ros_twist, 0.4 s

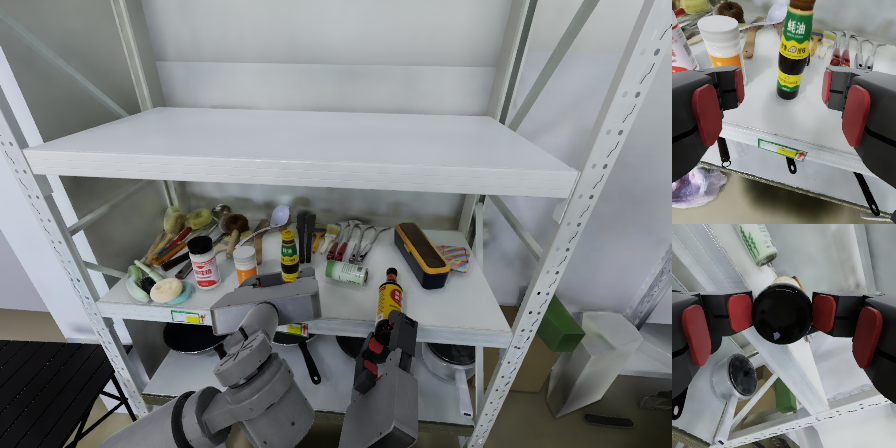R 665 -126 35, 97 -22 -4, -8 -49 87, 39. L 749 130 106, 87 7 -48, 10 -99 6, 106. Base. Camera 130 0 623, 87 0 -50, 0 -100 1

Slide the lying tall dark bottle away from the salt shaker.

right_twist: {linear: {x: 0.001, y: -0.007, z: -0.004}, angular: {x: -0.54, y: 0.13, z: 0.01}}
right_gripper: {position: 0.072}
left_twist: {linear: {x: 0.000, y: 0.000, z: 0.000}, angular: {x: 0.00, y: 0.00, z: 0.00}}
left_gripper: {position: 0.106}
cmd_vel: {linear: {x: 0.000, y: 0.000}, angular: {z: 0.000}}
